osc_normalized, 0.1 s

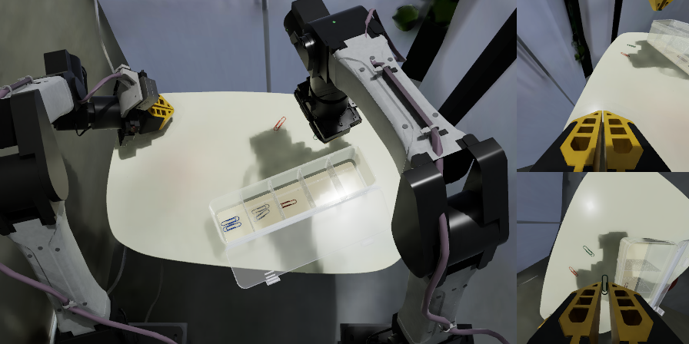R 340 -99 103, -2 -5 -100, -90 -43 4, 7. L 408 175 22, 23 -87 -43, -97 -26 1, 0. Camera 1 -2 853, 33 1 -94, 0 -100 -1

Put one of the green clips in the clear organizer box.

[-0.079, -0.007, -0.003, 0.000, 0.015, -0.016, 1.00, 0.000, 0.000, 0.000, 0.000, 0.000, 0.000, 1.00]
